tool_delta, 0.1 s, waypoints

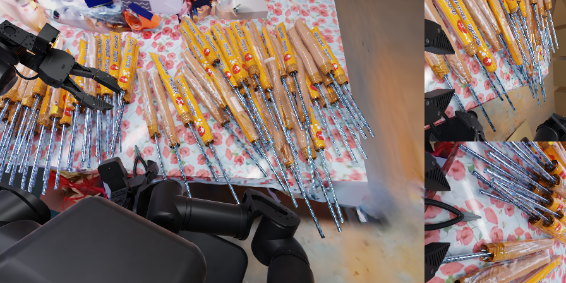R -248 705 206, -25 71 66, 94 0 35, 75. L -287 535 364, 72 67 -16, -21 0 -98, 52. Camera 753, 0 92 39, 100 0 0

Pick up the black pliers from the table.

R494498506500500500500 L501500500500500499501
